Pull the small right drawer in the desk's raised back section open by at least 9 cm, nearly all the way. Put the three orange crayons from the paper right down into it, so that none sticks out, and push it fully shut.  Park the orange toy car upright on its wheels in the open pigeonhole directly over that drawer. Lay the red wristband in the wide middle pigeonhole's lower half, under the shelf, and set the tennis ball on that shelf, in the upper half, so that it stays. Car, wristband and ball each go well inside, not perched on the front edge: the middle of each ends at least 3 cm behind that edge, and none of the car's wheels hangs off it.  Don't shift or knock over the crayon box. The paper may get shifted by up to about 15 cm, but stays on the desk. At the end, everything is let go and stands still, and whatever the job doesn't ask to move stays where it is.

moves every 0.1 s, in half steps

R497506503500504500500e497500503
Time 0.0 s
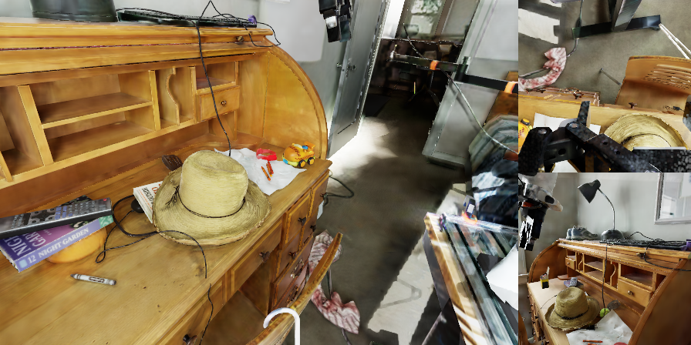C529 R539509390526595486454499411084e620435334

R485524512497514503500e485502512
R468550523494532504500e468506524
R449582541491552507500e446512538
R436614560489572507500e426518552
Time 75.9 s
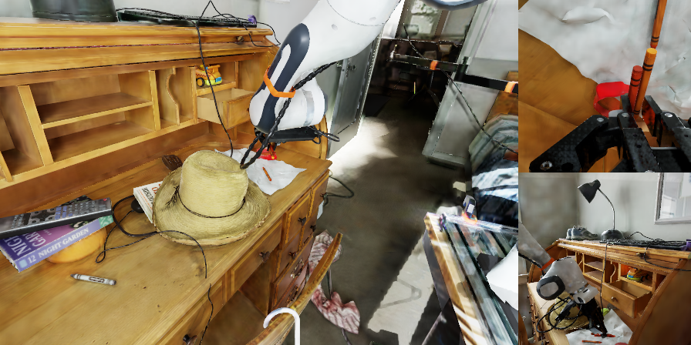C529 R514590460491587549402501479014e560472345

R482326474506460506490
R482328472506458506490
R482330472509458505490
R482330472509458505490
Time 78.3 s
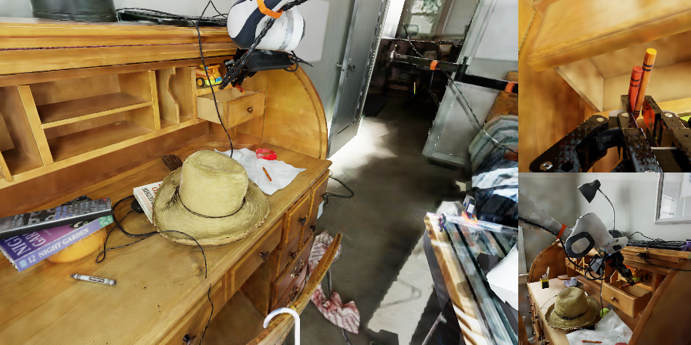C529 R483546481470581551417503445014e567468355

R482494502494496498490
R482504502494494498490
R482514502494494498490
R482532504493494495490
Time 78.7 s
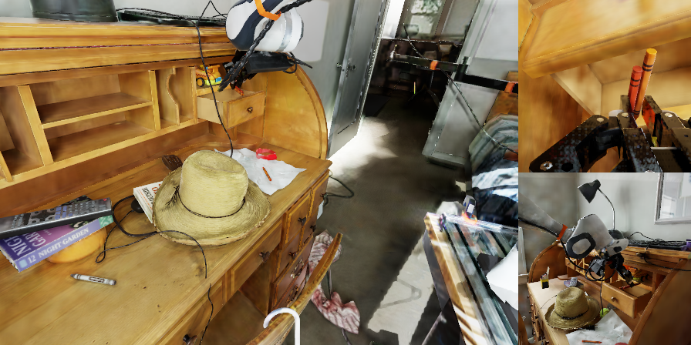C529 R483549480471582549417503445014e566469356

R482542504493492495490
R481534506495492496490
R478530507495492496490
R476522508496492499490
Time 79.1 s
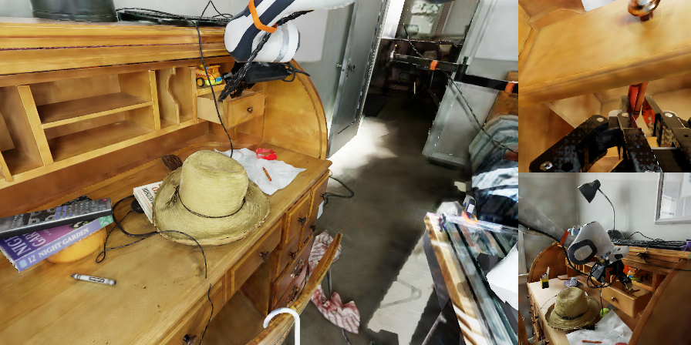C529 R483557480473584547417504444014e564473358

R474518508496492499490
R476512506496492499490
R476508506496492499490
R476506506496492501490
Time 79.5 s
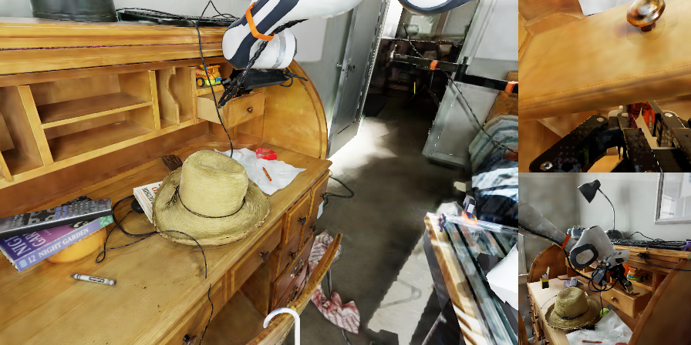C529 R482561480473584547418505444014e563476359

R476506506496492501490
R478506507496492501490
R478506507496492499490
R478500507496492501490
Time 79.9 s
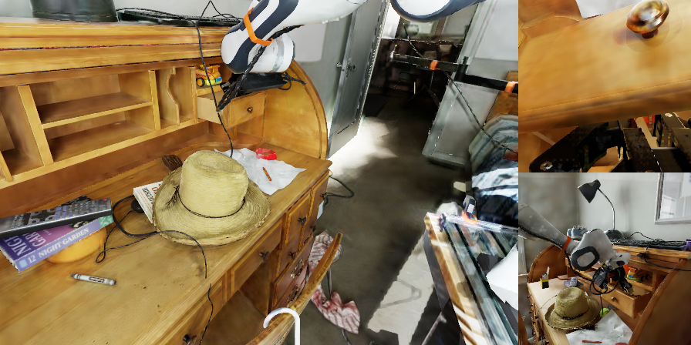C529 R481564481474585546418505443014e562477360

R479494505496492501490
R480490503496492501490
R482488502496492501490
R482486502497492501490
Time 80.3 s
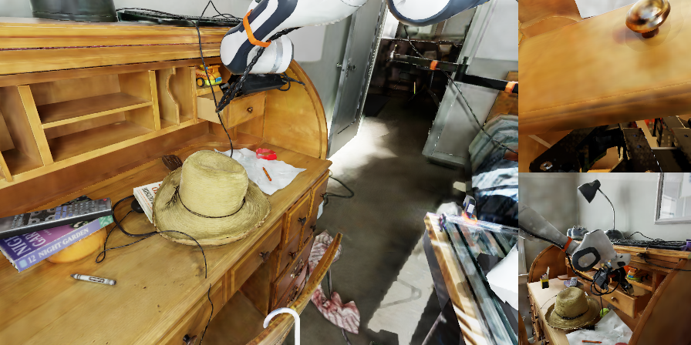C529 R480564481474585546418505443014e562478361

R482488502497492501490
R487488502497494501490
R491492501
R496496501
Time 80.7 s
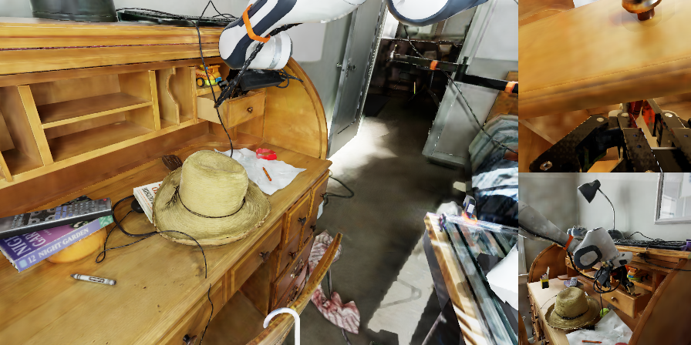C529 R478563482472585544420504440014e563479362

hold
hold
hold
hold
hold
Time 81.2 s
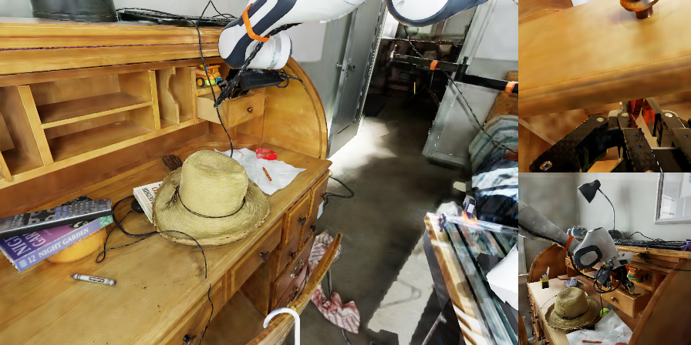C529 R478563481472585544420504440014e563479362

hold
hold
R502500501500500500514
R502500501500500500512
R502500501500500500512
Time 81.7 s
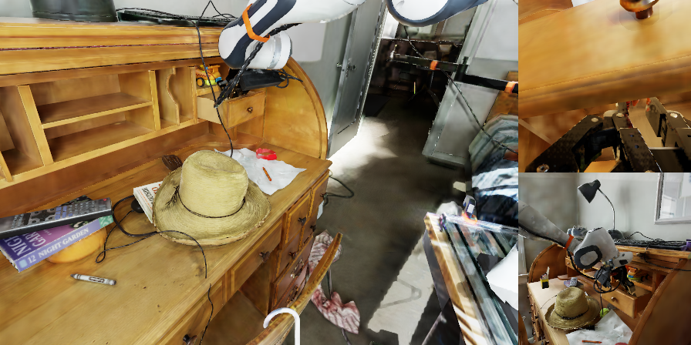C529 R478563481472585543420504440024e563479362

hold
hold
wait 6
R503486497502502501500
R506470496501502503500
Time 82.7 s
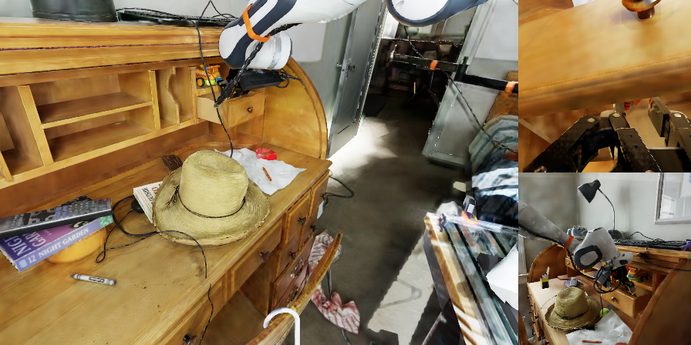C529 R478563482472585544420504440027e563479362

R514436490504506506500
R523402483505508508500
R550388461504506508500
R574388437502506505500
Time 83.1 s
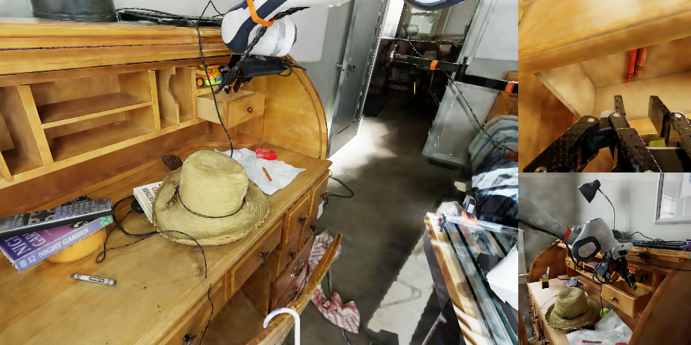C529 R480550482470583547419503441027e565472359

R590422418499506504500
R596458405
R596488399
R576502419
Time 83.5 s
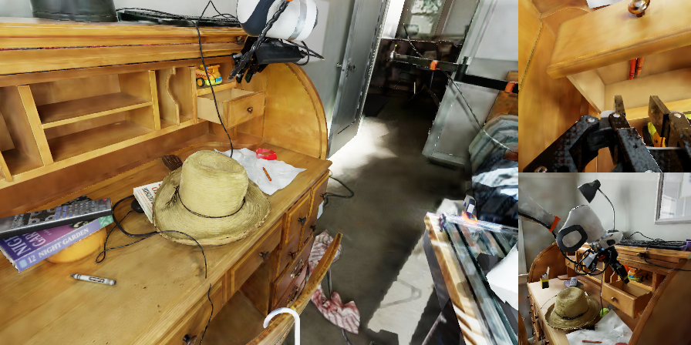C529 R490542473469583547418502443027e572459350

R570514419497506497500
R568522418495510496500
R563522421494514498500
R555536418492522499500
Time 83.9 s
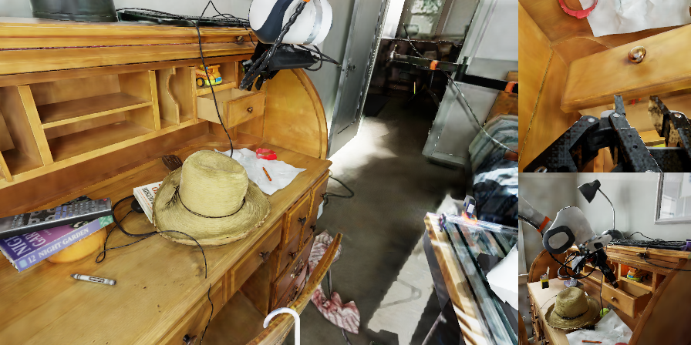C529 R497545465473585546416503445027e576454345

R549546418490530498500
R542548426490530498500
R537556433490530498500
R536564441491530497500
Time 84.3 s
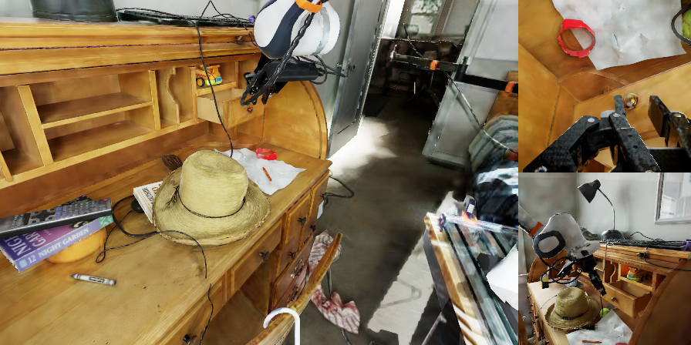C529 R503554453480588543409500457027e576452338

R536564454493530495500
R534574465495526496500
R529580474497522497500
R526584480499518497500
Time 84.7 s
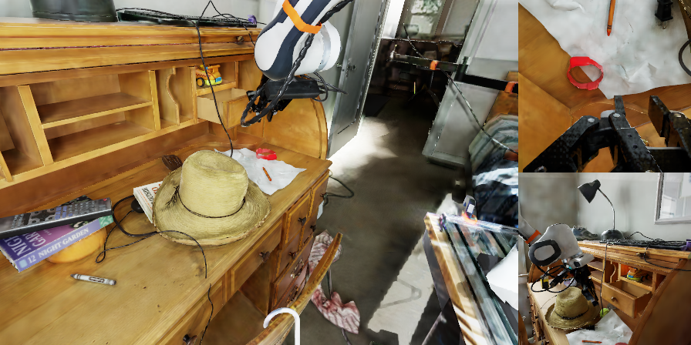C529 R507566446487591540406501467027e573455336

R520588486502516501500
R516592491503514503500
R516590497503512503500
R513570500503510503500
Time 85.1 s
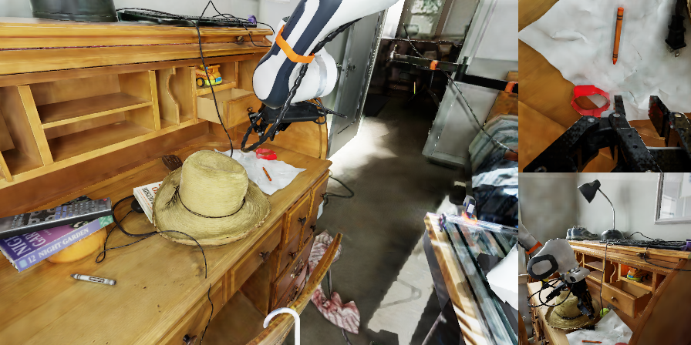C529 R510580444490591540404502472027e568460337

R509558503503508503500
R506546502503508503500
R504538501503506503500
R501532503503506503500
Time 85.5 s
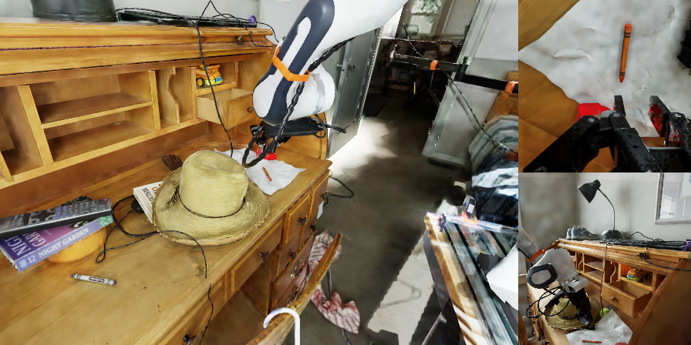C529 R512588443491591539403502474027e565463339

R499528502503504503500
R499522504505504504500
R498518506505504504500
R498516506505504504500
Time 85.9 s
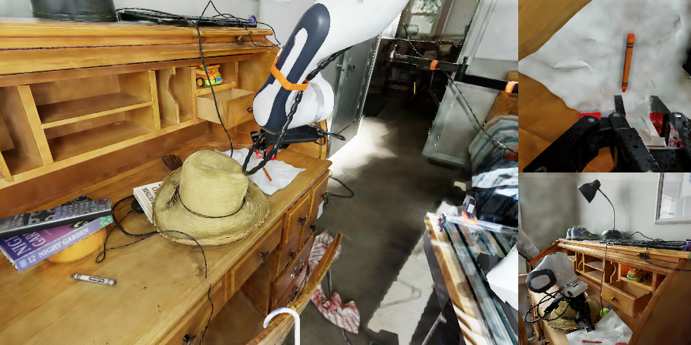C529 R512592443491591540403502475027e563465340

R498516506503504503500
R498516506
R495510507
R493504508505502504500
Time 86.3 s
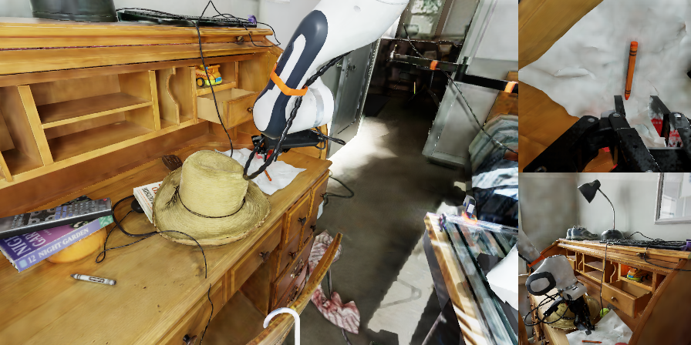C529 R513595442492592539403502476027e563466341

R493500508505502504500
R491498507
R493496508
R493496508
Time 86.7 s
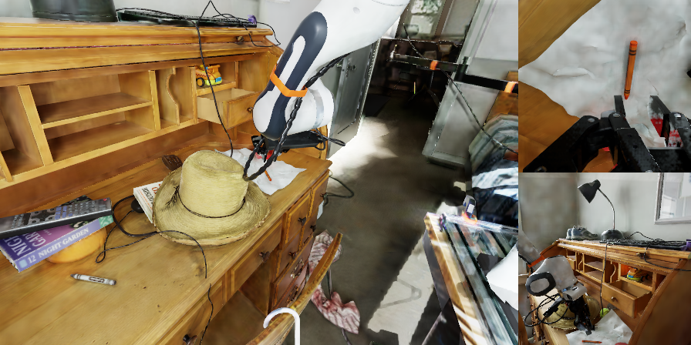C529 R513595443491591540403502476027e563467341

R494498506
R496500505
R497500503
hold
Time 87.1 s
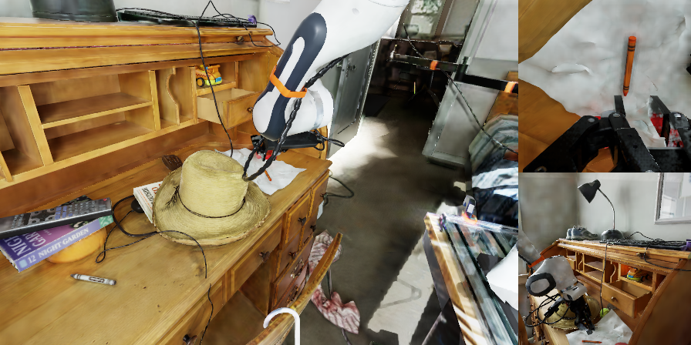C529 R512595443491591541403501476027e562467341

hold
hold
hold
hold
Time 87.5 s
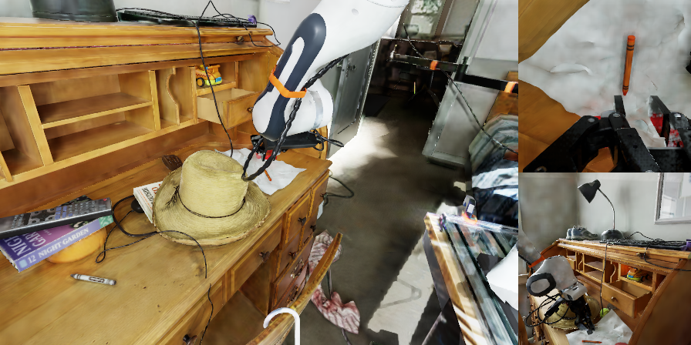C529 R512595444491591541403501477027e562467341

R501514503500498500500
R500528506500496500500
R501542509
R502548511501494498500
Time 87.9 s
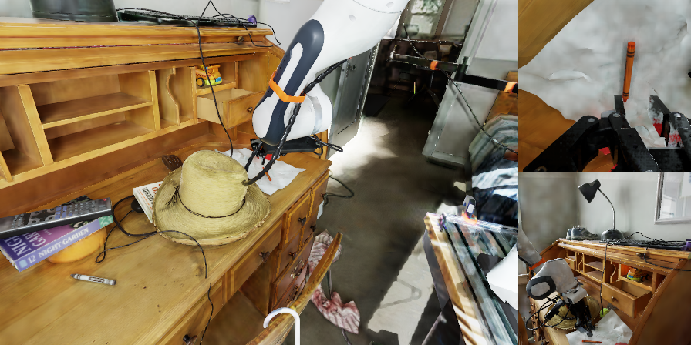C529 R512599444490591541403500477027e562469344

R502544513501492498500
R500538511501492498500
R497530508501494498500
R498522506
